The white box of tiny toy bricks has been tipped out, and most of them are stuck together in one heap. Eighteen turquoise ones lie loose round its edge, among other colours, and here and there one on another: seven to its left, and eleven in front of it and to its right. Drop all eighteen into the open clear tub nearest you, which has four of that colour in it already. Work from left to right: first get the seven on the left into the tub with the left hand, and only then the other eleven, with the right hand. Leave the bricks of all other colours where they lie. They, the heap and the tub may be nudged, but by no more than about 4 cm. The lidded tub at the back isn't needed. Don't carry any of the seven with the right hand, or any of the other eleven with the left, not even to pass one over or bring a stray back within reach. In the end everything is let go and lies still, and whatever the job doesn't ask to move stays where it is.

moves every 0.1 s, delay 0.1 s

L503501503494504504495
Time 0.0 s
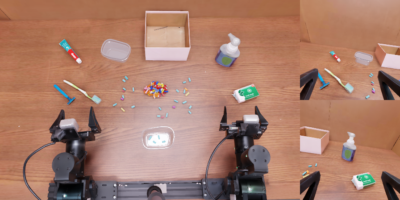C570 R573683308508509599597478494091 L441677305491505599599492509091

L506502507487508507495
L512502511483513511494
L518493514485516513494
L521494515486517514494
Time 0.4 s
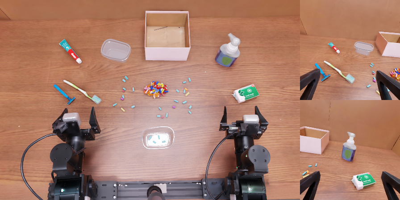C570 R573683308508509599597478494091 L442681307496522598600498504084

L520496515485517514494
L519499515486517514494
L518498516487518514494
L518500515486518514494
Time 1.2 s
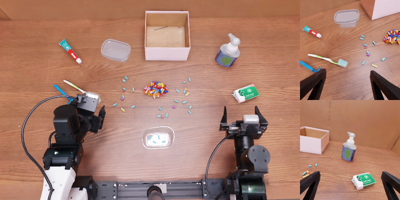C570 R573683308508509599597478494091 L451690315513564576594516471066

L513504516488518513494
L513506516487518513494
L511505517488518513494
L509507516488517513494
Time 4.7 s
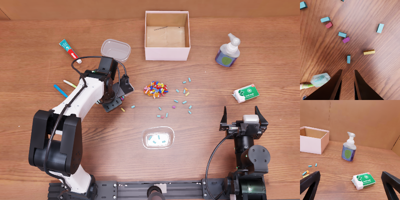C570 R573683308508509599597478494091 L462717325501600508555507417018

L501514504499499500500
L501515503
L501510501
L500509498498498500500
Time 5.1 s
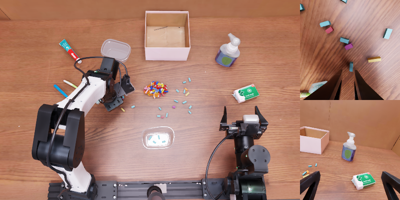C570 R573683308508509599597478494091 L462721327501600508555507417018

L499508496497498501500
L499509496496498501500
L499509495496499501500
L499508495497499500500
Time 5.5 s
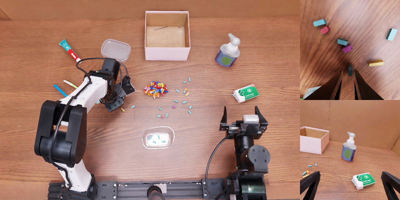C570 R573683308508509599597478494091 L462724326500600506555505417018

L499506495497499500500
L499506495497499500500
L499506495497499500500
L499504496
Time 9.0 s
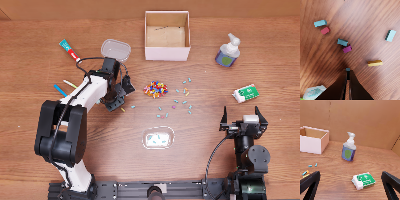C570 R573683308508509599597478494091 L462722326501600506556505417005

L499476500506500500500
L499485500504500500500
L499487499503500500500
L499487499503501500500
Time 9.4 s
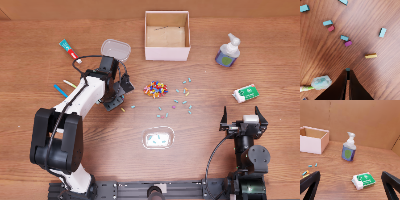C570 R573683308508509599597478494091 L462718326501600509556507418005

L499486500503501500500
L499488501504500500500
L500491501
L500496500
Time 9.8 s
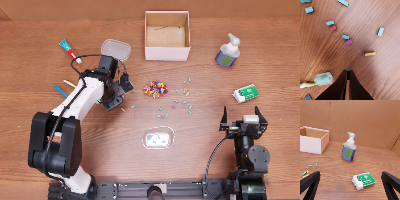C570 R573683308508509599597478494091 L462715326501599511556508418005

L500500500
hold
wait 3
L510493492499499500500
L520486484498498500500
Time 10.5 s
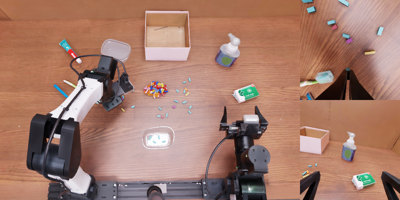C570 R573683308508509599597478494091 L462714325501599511556509418005

L529482477497497500500
L533483477498496499500
L530486479499494499500
L531488478499493500500
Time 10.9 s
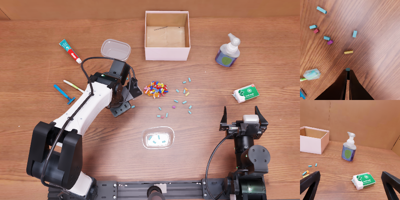C570 R573683308508509599597478494091 L471710317500600507556506417005

L531490475498493500500
L530493475498493500500
L530495476498493500500
L530497474498493500500
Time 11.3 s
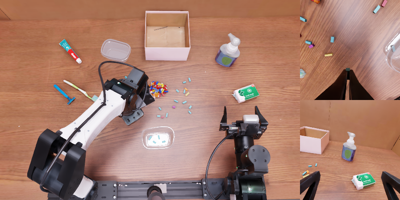C570 R573683308508509599597478494091 L482707309500600505558504419005

L530498475498493500500
L530501475498493500500
L529503475497492501500
L527505476497493501500
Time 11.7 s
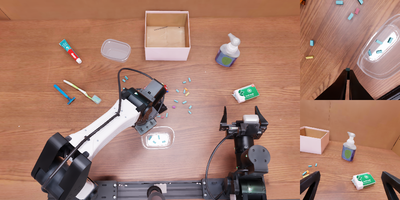C570 R573683308508509599597478494091 L492706300500600504560503420005

L519505484497493501500
L515510488497494501500
L513515491497495501500
L513517491497496501500
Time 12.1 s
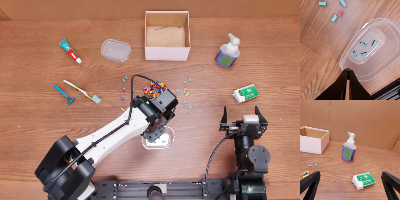C570 R573683308508509599597478494091 L498707294499600503564503423005

L510517491497497502500
L507517491496497502500
L506515492496498502500
L506515493496498502500
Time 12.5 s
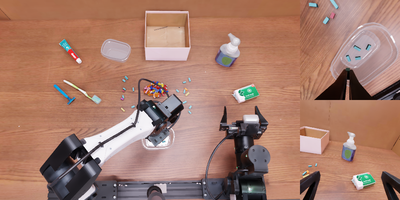C570 R573683308508509599597478494091 L502710293499600503565503424005

L506515492496499502500
L506515492497499501500
L505514492497499501500
L503511494496499502520
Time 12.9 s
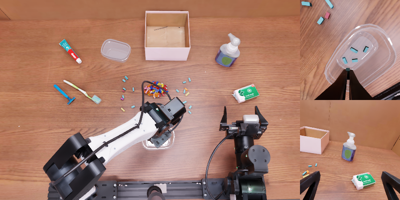C570 R573683308508509599597478494091 L503712291499600503566503425005

L502510495496499502520
L502509496497499501510
L503507497497500501500
L502507497497500501500
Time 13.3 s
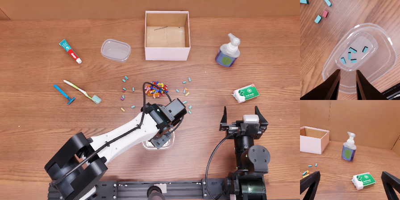C570 R573683308508509599597478494091 L503712291498600502567503426024

L502507497497500501500
L503505497
L503503498
L503501500
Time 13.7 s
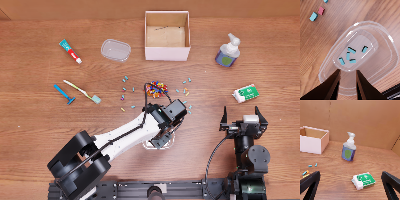C570 R573683308508509599597478494091 L503714290497600500567502425024

L502500501
L501499502
L501498502
L501498502
L501498502
L501498502
L501499502
L501499502
L501498502
L501499502
hold
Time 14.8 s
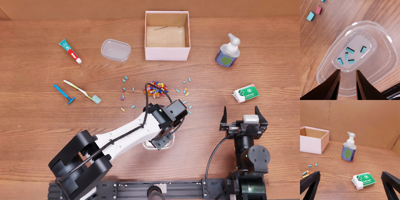C570 R573683308508509599597478494091 L504714290497600499567501425024

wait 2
L498491505
L495482510500498500500
L490478520
L483479530500498500500
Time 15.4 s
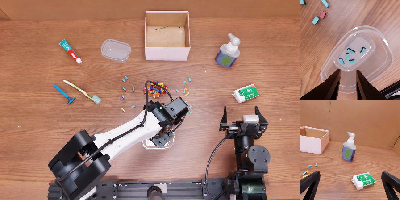C570 R573683308508509599597478494091 L504711292498600500568501426024

L484484527
L483490528500501500500
L481495529
L478498532499501501500
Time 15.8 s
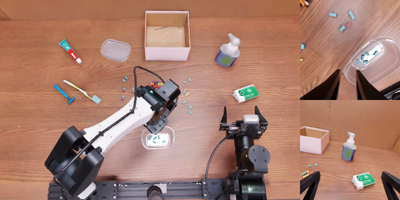C570 R573683308508509599597478494091 L500705302499600501571501429024

L478500533
L478501533498502502500
L479502532498502502500
L478505533
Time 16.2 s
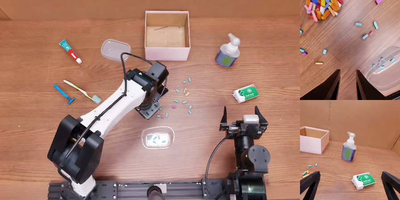C570 R573683308508509599597478494091 L493705315499600501573501431024

L477506534499502501500
L477506532498501501500
L477508531
L478510532498502501500
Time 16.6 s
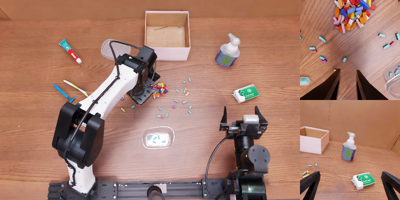C570 R573683308508509599597478494091 L487706327499600501574501433024

L479511530498502501500
L479513530498501501500
L479514530
L480515527498501501500
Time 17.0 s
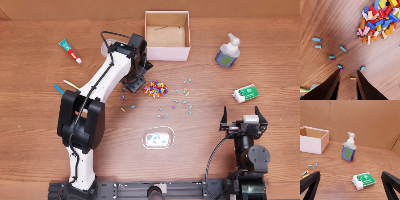C570 R573683308508509599597478494091 L481709339500600502575501434024

L485512517497501501500
L488512512498501501500
L491512510
L490513510499501501500
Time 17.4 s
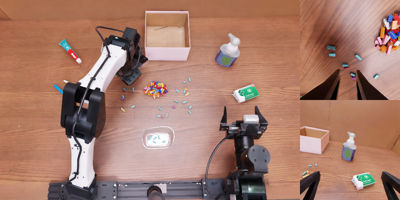C570 R573683308508509599597478494091 L477713347499600501576501435024

L490513509
L490512508
L492510508500501501500
L492509507
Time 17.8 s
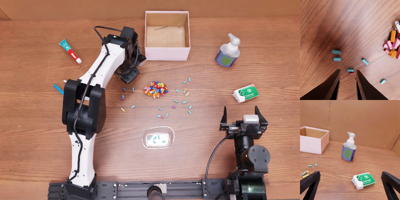C570 R573683308508509599597478494091 L475716349499600501576501435024

L492509507501501500500
L492509507
L492509504
L494509501
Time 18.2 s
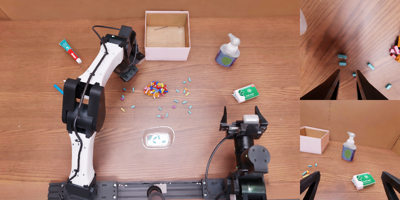C570 R573683308508509599597478494091 L474717352500600503576502435024

L496507500
L496505501
L497504501
L497504501
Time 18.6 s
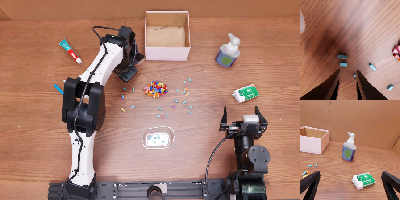C570 R573683308508509599597478494091 L474718352500600502576502435024

L497504500
L497503500
L498501500
hold
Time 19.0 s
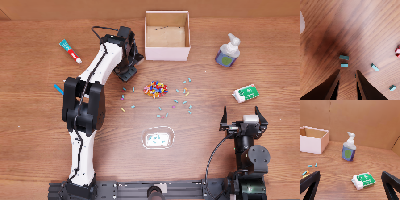C570 R573683308508509599597478494091 L473719352500600502575502434024

hold
hold
L496506501499499501500
L493512503
L493516501498499501500
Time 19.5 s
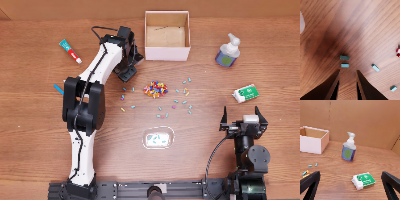C570 R573683308508509599597478494091 L472720353500600502575501434024

L494515498497499501500
L497513495496500501500
L499512495496500501500
L499510495497500501500
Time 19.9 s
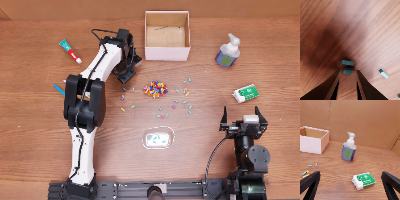C570 R573683308508509599597478494091 L471725353499600499576500435024

L499508496
L499504497498500500495
L499504497498500500495
L499504497499500500494
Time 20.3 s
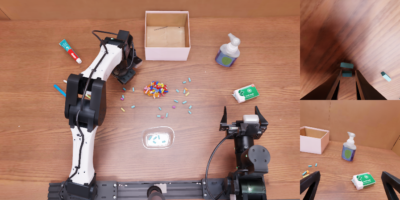C570 R573683308508509599597478494091 L471726352498600497576500435021

L500504497498500500494
L500504496498500500494
L500504496498500500494
L500504495498500500495
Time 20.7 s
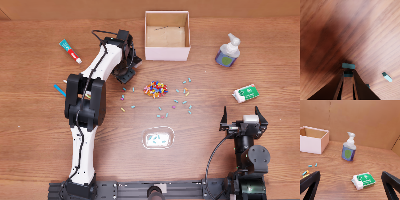C570 R573683308508509599597478494091 L470726353498600498576500435013

L501504495
L501504495
L501504496
L501497497500500500500
L501491500502500500500
L501483500503500499500
L501476500504500499500
L501465498504500499500
L501455497506500499500
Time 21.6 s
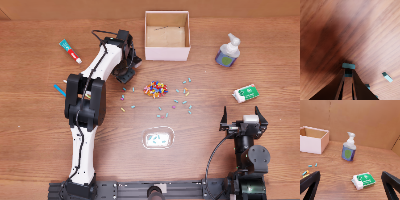C570 R573683308508509599597478494091 L470726352498600497576499435012

L502456501508500498500
L502461506509500498500
L502470504507500498500
L502477502505500499500
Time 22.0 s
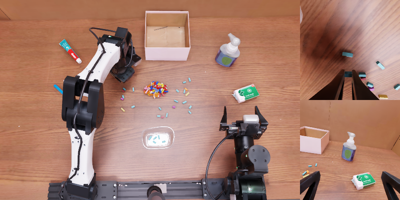C570 R573683308508509599597478494091 L470720352499600499576500435012

L502478502505500499500
L501478502505500499500
L501479503505500499500
L501483503504500499500
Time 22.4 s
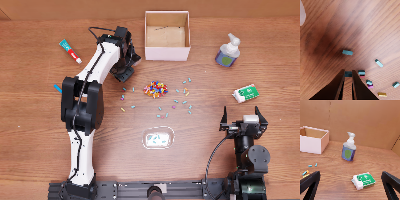C570 R573683308508509599597478494091 L470718352499600500576501435012

L501492501
hold
hold
hold
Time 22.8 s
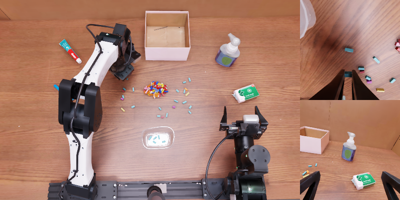C570 R573683308508509599597478494091 L470714352500600503576502435012

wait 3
L506495488
L513489476499501500500
L513487480
L519483480
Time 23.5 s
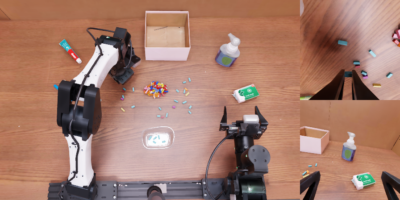C570 R573683308508509599597478494091 L471714347499600500576501435012

L521485474502501500500
L523487468
L525488468502501500500
L524489468
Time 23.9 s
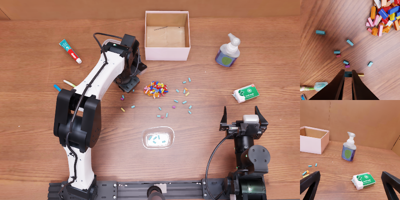C570 R573683308508509599597478494091 L477710336499600499574500433012

L523490469
L523493468502499500500
L524494468
L524496467502499500500
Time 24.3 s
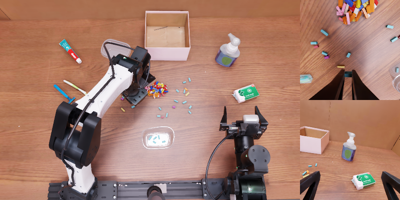C570 R573683308508509599597478494091 L484707323498600499572500431012

L524497467
L523499467502499500500
L523500467
L523502467501498500500
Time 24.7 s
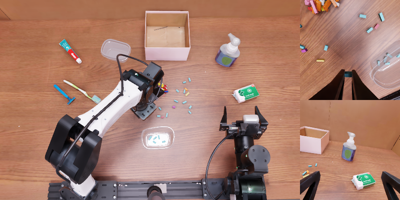C570 R573683308508509599597478494091 L491706310498600499571501429012

L523504468
L522506471501498499500
L516504479
L513507484
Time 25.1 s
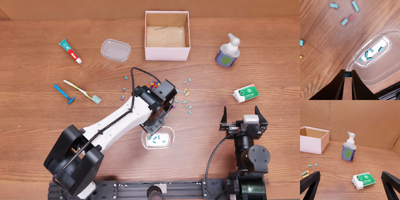C570 R573683308508509599597478494091 L498708299497600498570501428012

L512509488
L511511488
L509510490
L508508492501499500500
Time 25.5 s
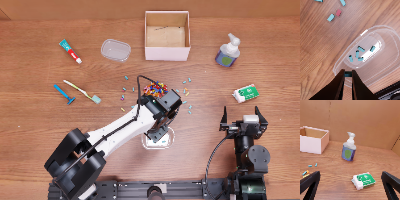C570 R573683308508509599597478494091 L500711294497600499571501429012

L508506494
L508506494
L507507495
L506507495
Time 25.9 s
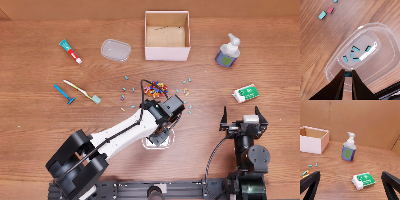C570 R573683308508509599597478494091 L502712291497600499571501429012

L506506496
L505505497501500500515
L504504499501500500515
L504503500501500500509
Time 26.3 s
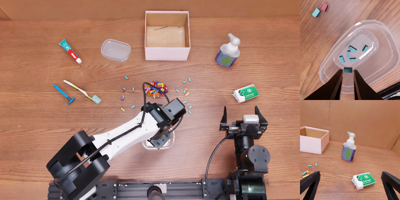C570 R573683308508509599597478494091 L503714290497600499571501429022

L504503501
L504503501
L502502501
L501502501
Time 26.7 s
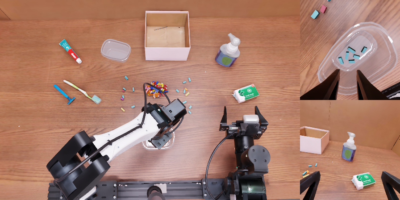C570 R573683308508509599597478494091 L504714290498600499571501429026

L500502501
L500502501
L500502501
L500502500
L500502500
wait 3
